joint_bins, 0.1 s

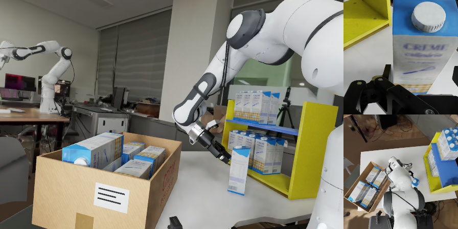R joints -6 53 13 -87 -46 88 -25, 518 -126 129, -54 -65 -53, -77 63 1, 87. Camera -176 382 359, 96 -29 -7, -28 -95 12

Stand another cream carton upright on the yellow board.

126 128 127 125 127 131 129 255
